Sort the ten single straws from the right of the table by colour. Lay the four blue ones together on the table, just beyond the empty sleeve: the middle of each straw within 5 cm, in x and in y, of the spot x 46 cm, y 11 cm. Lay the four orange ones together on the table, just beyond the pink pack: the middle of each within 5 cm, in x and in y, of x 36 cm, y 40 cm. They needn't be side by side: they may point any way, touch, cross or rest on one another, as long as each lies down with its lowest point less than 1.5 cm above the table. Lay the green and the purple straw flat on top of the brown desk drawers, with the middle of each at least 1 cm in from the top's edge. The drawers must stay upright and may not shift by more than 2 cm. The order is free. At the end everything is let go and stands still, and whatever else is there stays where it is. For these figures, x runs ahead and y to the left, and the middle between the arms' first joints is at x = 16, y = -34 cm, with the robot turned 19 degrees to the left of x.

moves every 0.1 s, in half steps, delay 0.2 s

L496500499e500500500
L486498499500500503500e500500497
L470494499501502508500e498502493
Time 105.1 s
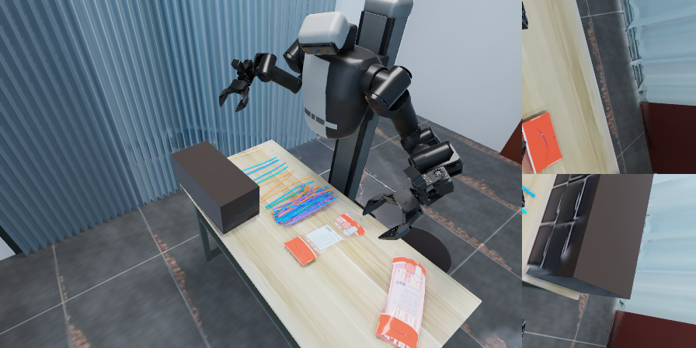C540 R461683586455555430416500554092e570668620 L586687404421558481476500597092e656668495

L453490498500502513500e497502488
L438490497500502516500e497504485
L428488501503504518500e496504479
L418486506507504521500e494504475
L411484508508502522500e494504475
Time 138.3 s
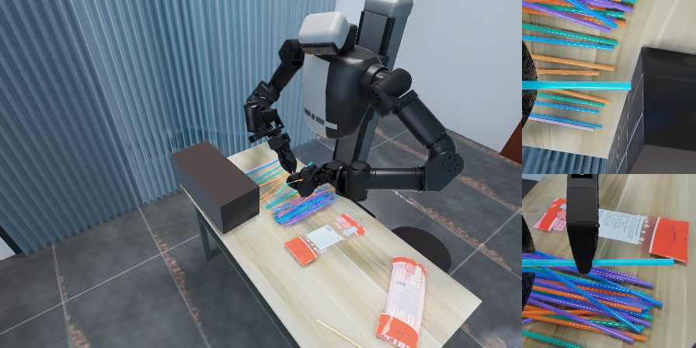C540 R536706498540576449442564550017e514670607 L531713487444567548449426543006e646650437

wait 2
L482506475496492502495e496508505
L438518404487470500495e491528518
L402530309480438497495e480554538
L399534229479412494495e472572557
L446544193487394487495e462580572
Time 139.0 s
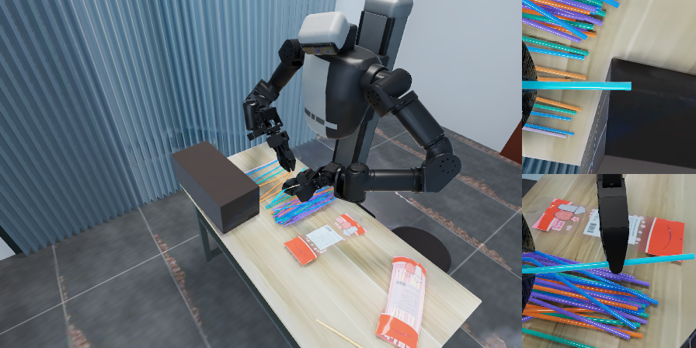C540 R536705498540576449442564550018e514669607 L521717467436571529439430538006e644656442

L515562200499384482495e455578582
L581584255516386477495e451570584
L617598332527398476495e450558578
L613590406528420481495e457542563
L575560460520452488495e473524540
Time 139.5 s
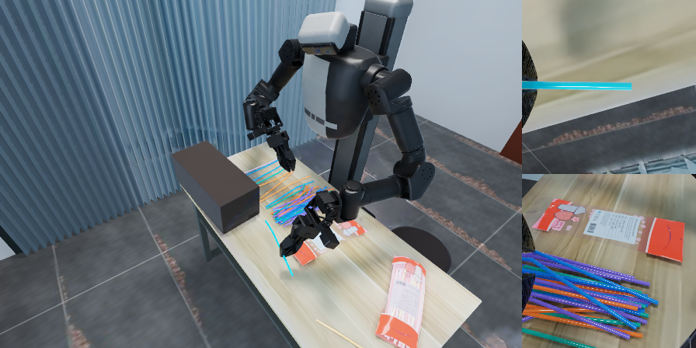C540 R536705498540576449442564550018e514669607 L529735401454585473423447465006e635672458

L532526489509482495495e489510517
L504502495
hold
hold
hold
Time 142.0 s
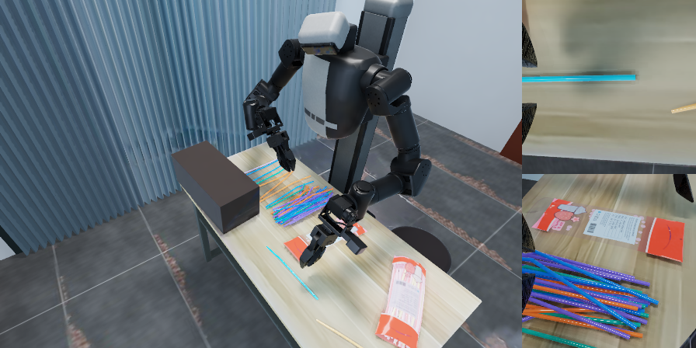C540 R536705498540576449442564550018e514668609 L542733399461589475428454449031e637674465

R481526518507506503500e502496514
R434588570527518517500e506482551
R382650644548530533500e510460590
R350668710561534546500e511438611
R349642740562530550500e508426609
R373592719552520544500e504428585
R421546647534508528500e502450552
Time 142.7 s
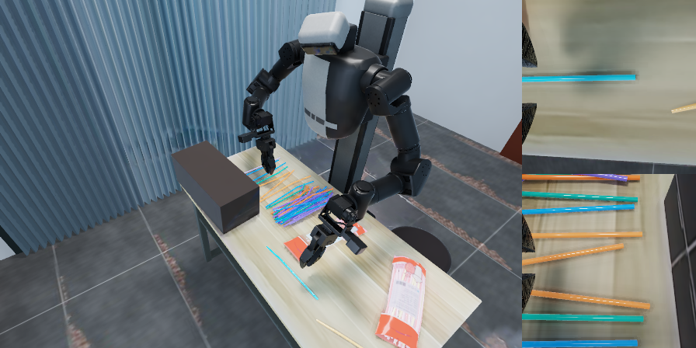C540 R506737535503598479445519581018e515660625 L542733399461589475428453449031e637674465

R471514562514502511500e499478520
R494502513
hold
hold
hold
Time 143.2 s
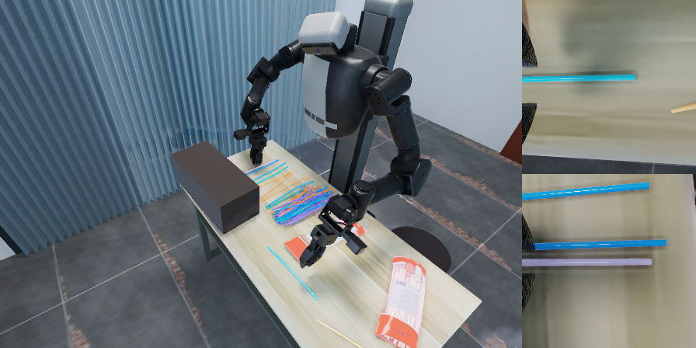C540 R496743554490599493447500585018e515652634 L542733399461588475428453449031e637674465

R499512502
R499524502
R503520503
R504516501
R502516501
R502514501
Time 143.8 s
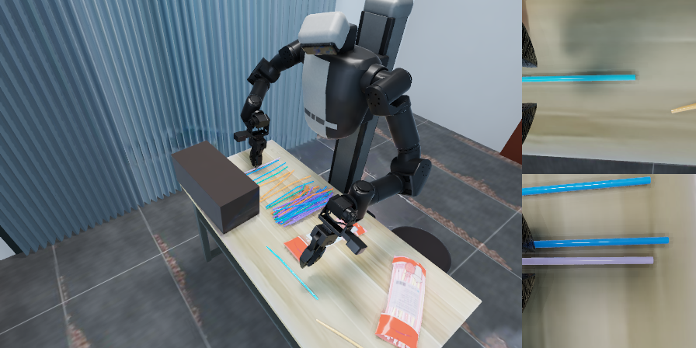C540 R496746554490599493447500585018e516653634 L542733399461588475428453449031e637674465

R503510500
R501506498500500500481
R500504500500500500481
R500502500500500500487
R500502500501500498494
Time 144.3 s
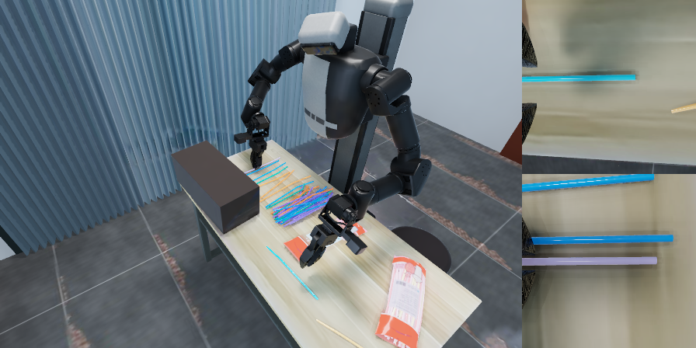C540 R496748554490599493447500585006e516654633 L542733399461588475428453449031e637674465

R500502500501500498494
R500502500500500500494
R502484501
R502466501
R510432498
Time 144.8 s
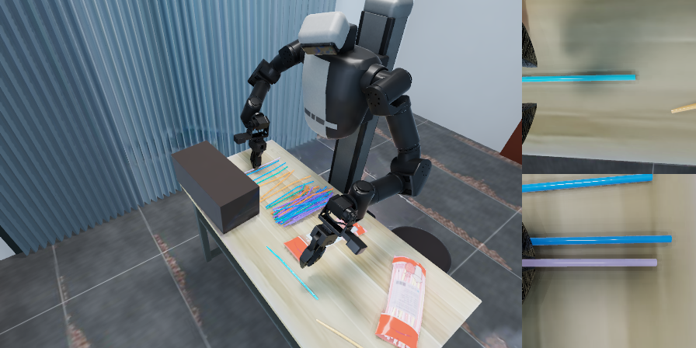C540 R496747554490599493447500585006e516652634 L542733399461588475428453449031e637674465

R518412497
R526396493
R528390494
R529384493
R529384493e452428512
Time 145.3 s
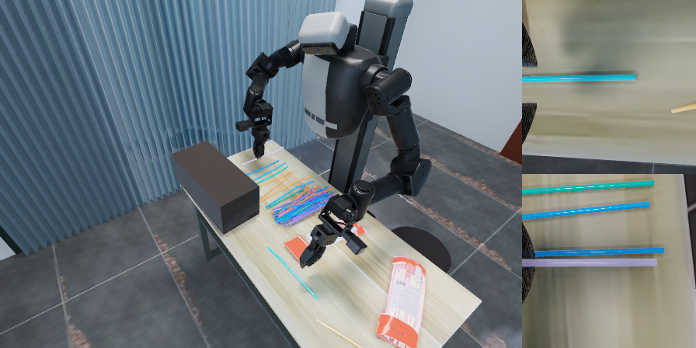C540 R501725553490599494447500585006e512644638 L542733399461588475428453449031e637674465

R529384493e445418507
R527384496
R526392493
R520400491e458428492
R509442495e467444494
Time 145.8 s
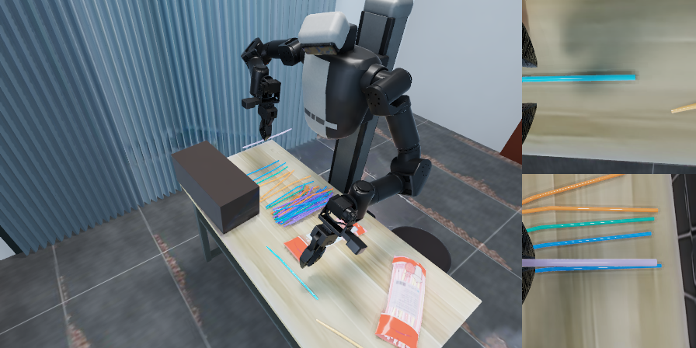C540 R509697552491599494448501585006e504630640 L542733399461588475428453449031e637674465

R497480500
R500498500
hold
hold
hold
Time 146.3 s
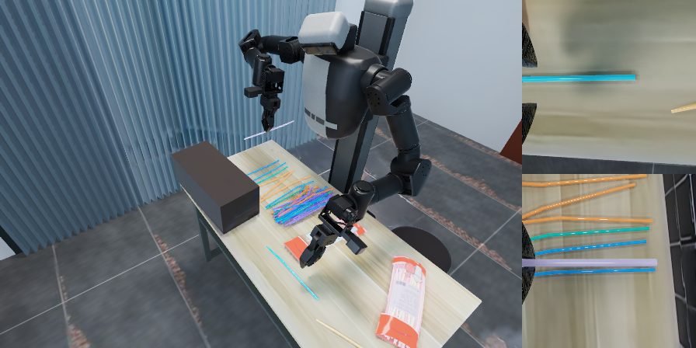C540 R510690552490599493447500585006e499623639 L542733399461588475428453449031e637674465

hold
R495500496500504500494e500510497
R486504486497512497494e498518493
R470510471495522493494e496524489
R454516455492530491494e491532480
R439520441489536488494e485538470
R430524431489542488494e480540461
R420526423489544488494e472540449
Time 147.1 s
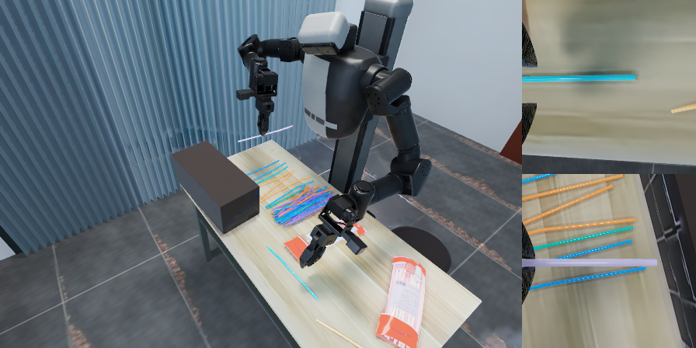C540 R502693543494599490466508594006e497629634 L542733399461588475428453449031e637674465

R417524415489544488494e466534440
R411524413492544491494e458526431
R408522413494540495494e454518422
R405520417497536497494e453506418
R405514424500534503494e452492416
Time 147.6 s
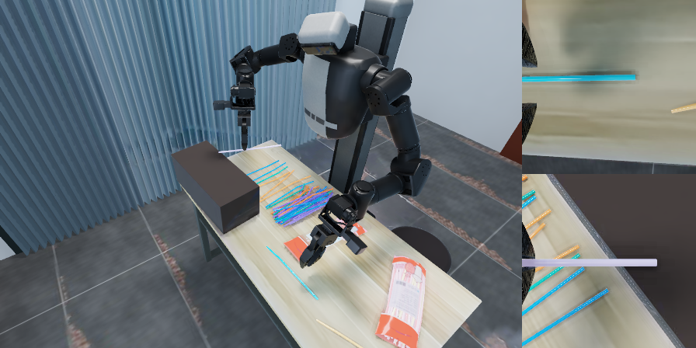C540 R481699523498599483506517598006e489636620 L542733399461588474428453449031e637674465

R403506432502532507494e455482418
R407500443502528510494e462474426
R410494456503526512494e467470435
R421490467504520514494e474470446
R438488478504514511494e481474459
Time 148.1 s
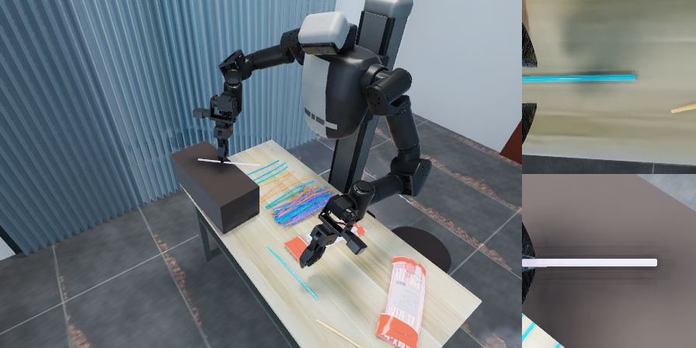C540 R457701507488598486532517593006e480634602 L542733399461588474428453449031e637674465

R462492487502508507494e490482477
R484496495e496492492
hold
hold
hold
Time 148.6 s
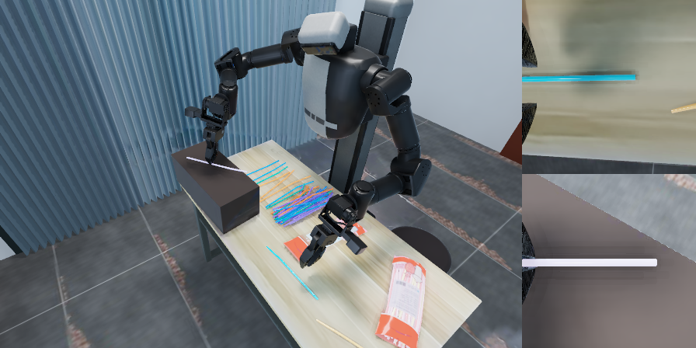C540 R449699504482598489537517591006e477630595 L542733399461588474428453449031e637674465

hold
R497512500
R499524502
R502522501
R503526503
R500528500e495488496
R502524504e494484498
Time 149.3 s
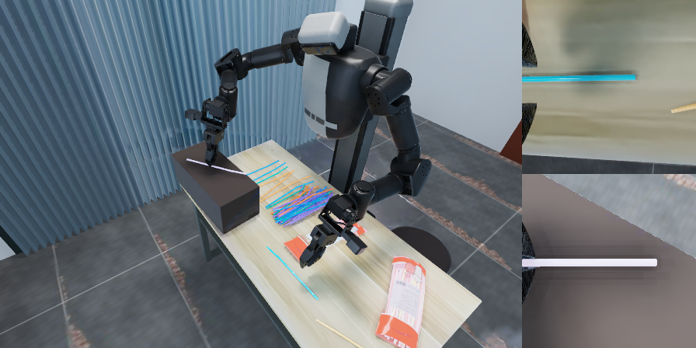C540 R449703504482598489537518591006e477631595 L542733399461588474428453449031e637674465

R497506503502500501514
R496500502500502500508
R499500502500502500506
hold
hold
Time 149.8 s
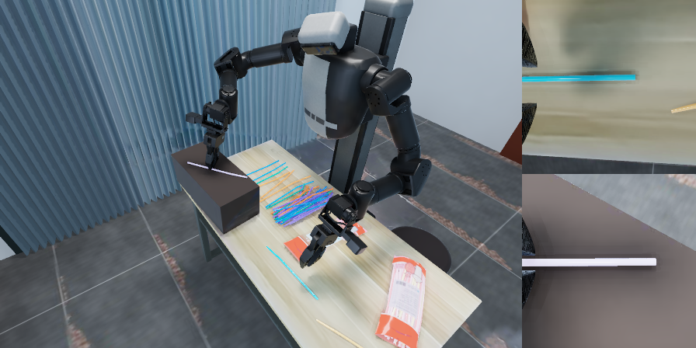C540 R449706504483598489538517591013e476629595 L542733399461588474428453449031e637674465

hold
R502482501
R502464501
R513436513500492500508
R527420527502486501508
R546418545503476503506e499440558
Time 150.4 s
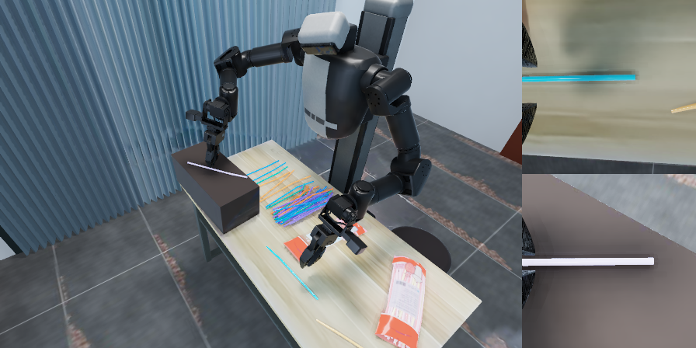C540 R451700505483598489536516592014e476626598 L542733399461588474428453449031e637674465

R563424556504466501500e506438569
R561432562506464502500
R558438559506466502500
R533462532503480503500
R507486508
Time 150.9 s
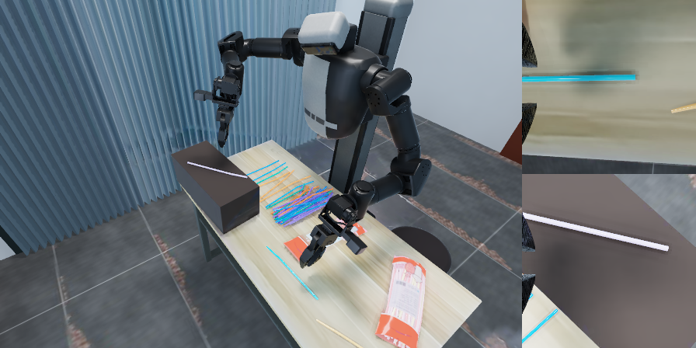C540 R465682519486598490509512599020e477616610 L542733399461588474428453449031e638674465

hold
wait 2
L482490506495510503500e505496491
L434462531484534510500e509484469
L381434581475566518500e515468440
L357422652473592524500e519452418
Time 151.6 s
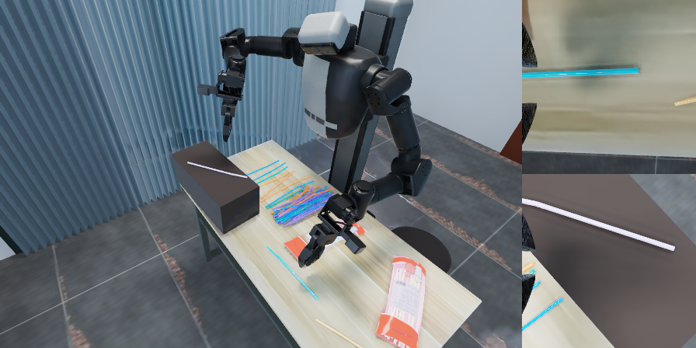C540 R466681520485598489507512599020e479614614 L539731400457587474426450455031e638672463

L384432725480606525500e521436407
L450456780494612521500e522422405
L527478796507608513500e520416414
L589492763516592505500e516418428
L609496703518570499500e513432446
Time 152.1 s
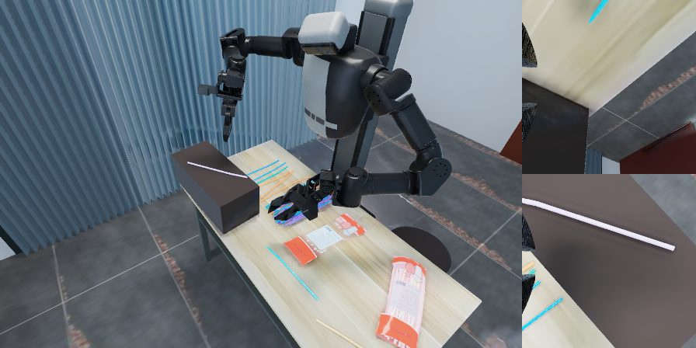C540 R466681520485598489507512599020e479614614 L516714459431570521437429532031e643658444

L584498619514542496500e506456467
L539498544505516497500e501480486
L508500506
hold
hold
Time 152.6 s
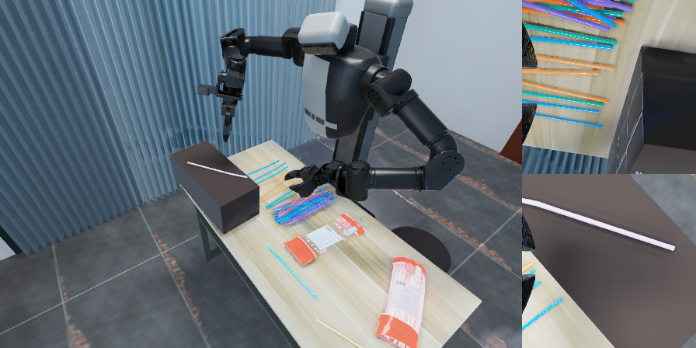C540 R466681520485598489507512599020e479614614 L531713487444567549449426544031e646647435

hold
R500510503e502502501
R499540507502494504500e503508503
R503582515505484507500e503514505
R517620529509476508500e507522508
R532646546512470507500e510526510
R556662561512462504500e512528514
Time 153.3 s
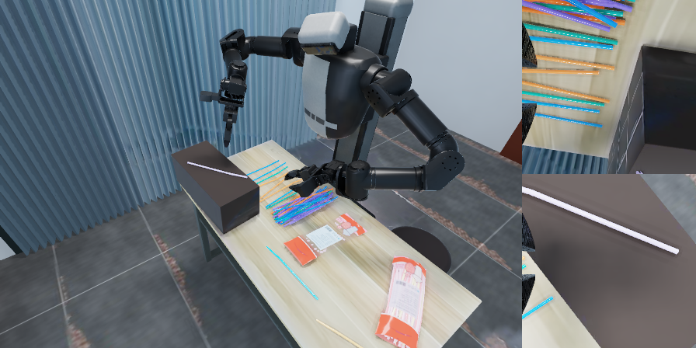C540 R466691521481598489498511599020e479616614 L531713487444567549449426544031e646647434

R580666579514458498500e515528517
R600656593515456494500e515526517
R612638597513456490500e515522517
R611612594511462486500e513518516
R593582582510472488500e512514514
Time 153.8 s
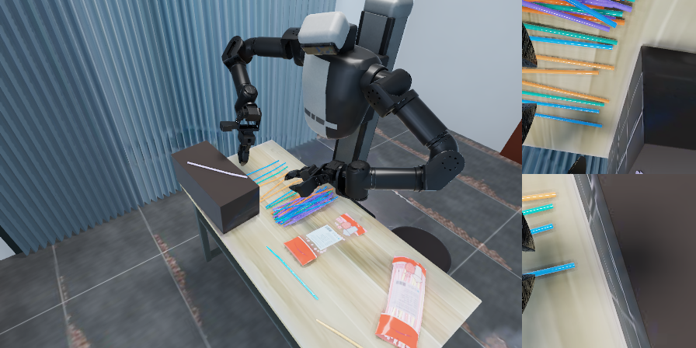C540 R485732539483598491457501590020e482622618 L531713487444567549449426544031e646647434

R559548555506482492500e508508509
R527520524503494497500e503502505
R505504507
hold
hold
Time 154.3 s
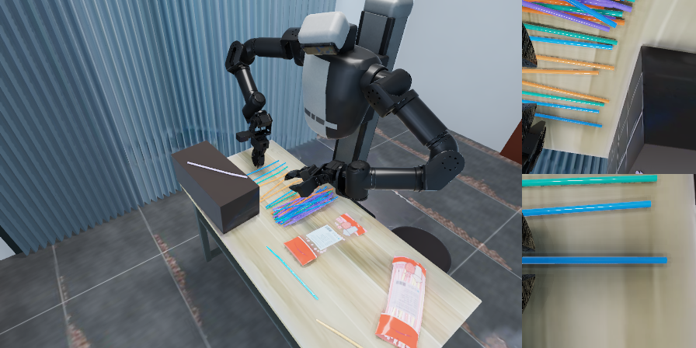C540 R498743550489599493445500584020e484625619 L531713487444567549449426544031e646647434

hold
R503510497
R502524494
R503520497
R502516501
R500516500
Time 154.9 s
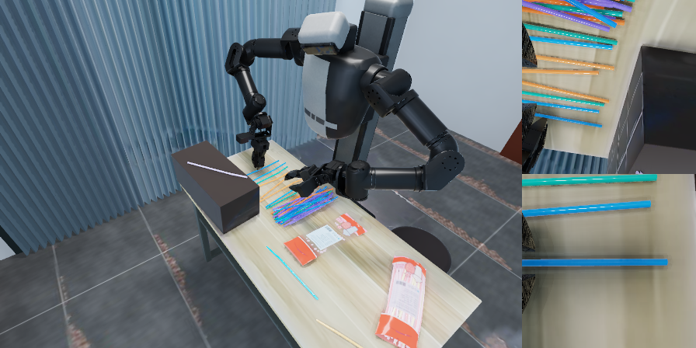C540 R498746550489599493445500584020e483626618 L531713487444567549449426544031e646647434

R502514501
R502510501
R500506500498498499480
R498504499498498499480
R499502502501500498486
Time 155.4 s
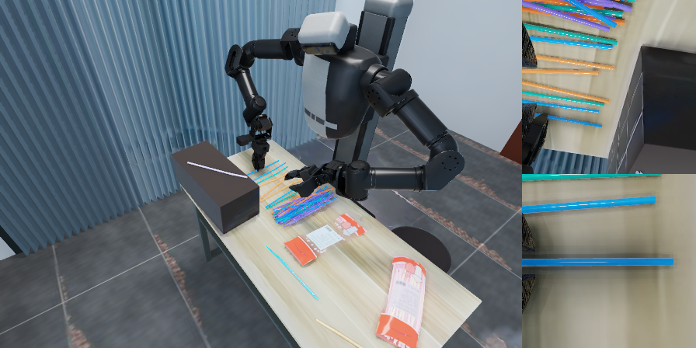C540 R499748550490599493445500583014e483627617 L531713487444567549449426544031e646647434

R498500499500502500495
R498500499500500500495
R498500499500500500495
R500484500
R500466500
R512436479494498495495
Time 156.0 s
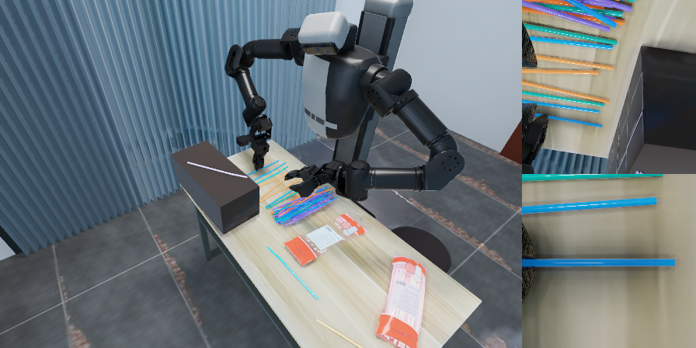C540 R499748550490599494445500583006e483626618 L531713487444567549449426544031e646647434

R523418459489494491495
R512444466491496495495
R500480484
hold
hold
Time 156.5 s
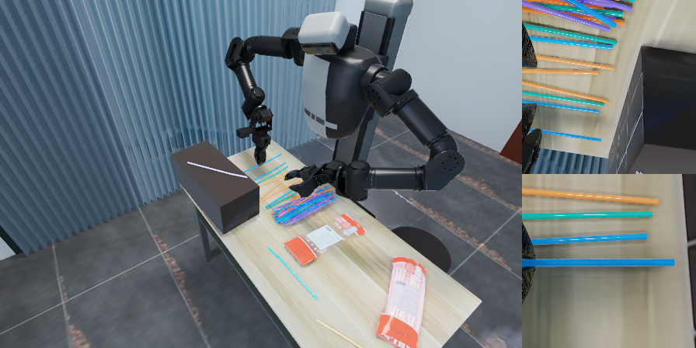C540 R502736546494599489443506582006e483623620 L531713487444567549449426544031e646647434

R513496474494496495494e496504492
R548484411480488484494e488518470
R593462339461478469494e479534443
R634432295448472459494e479546424
R648404296447474455494e484552421
R639394330454478455494e494550431
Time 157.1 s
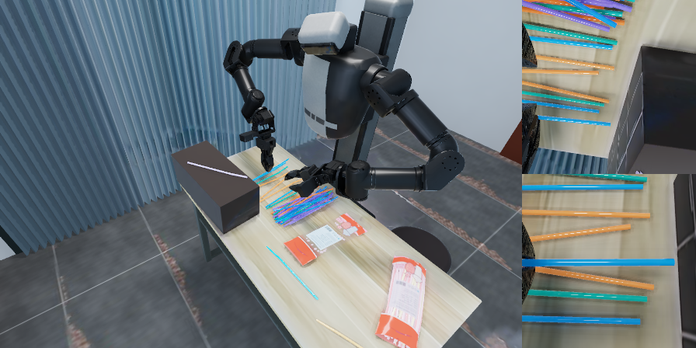C540 R516730523513595470438531572006e481626614 L531713487444567549449426544031e646647434

R589420395468486469495e499534456
R533464455487496487495e501514483
R506494492
hold
hold
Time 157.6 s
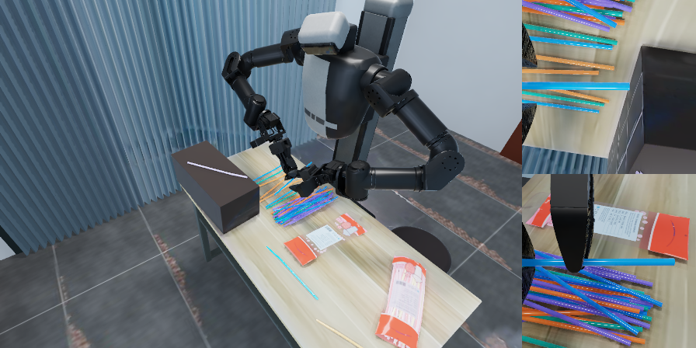C540 R539712494541576449442564550006e480634601 L531713487444567549449426544031e646647434

hold
L500500500500500500469
L500500500500500500469
L500500500500500500478
L500500500500500500495
L500500500500500500495
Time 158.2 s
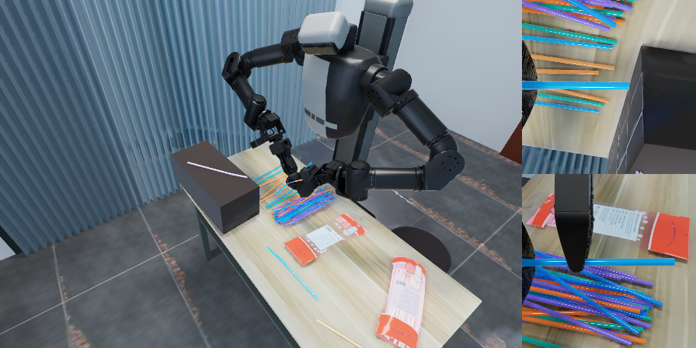C540 R539712494541576449442564550006e480635601 L531713487444567549450426544006e646647434

L500500500500500500495
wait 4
R500500500500500500514
R500500500500500500509
R500500500500500500506
hold
hold
hold
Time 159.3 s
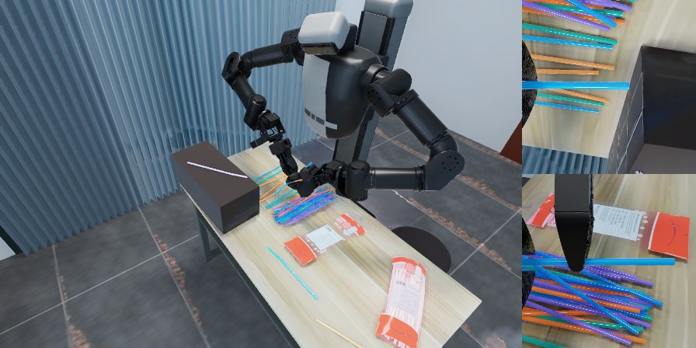C540 R539712494541576449442564550013e480634602 L531713487444567549450426544005e646647434

hold
R487476516500500500507
R474452533500500500507
R475460518497500503506
R489484501
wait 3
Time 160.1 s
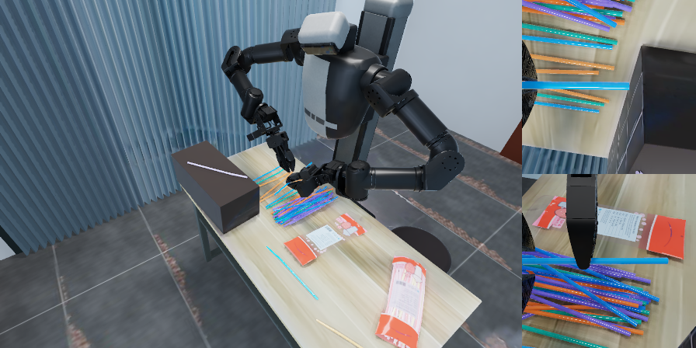C540 R536706498540576449442564550020e480630607 L531713487444567549450426544005e645648435

L483504476497492500495e499508504
L437514409489470501495e494532521
L395522318479440501495e485560542
L393528243478412498495e477580564
L440538201488394490495e468590582
L519562205503384480495e461588594
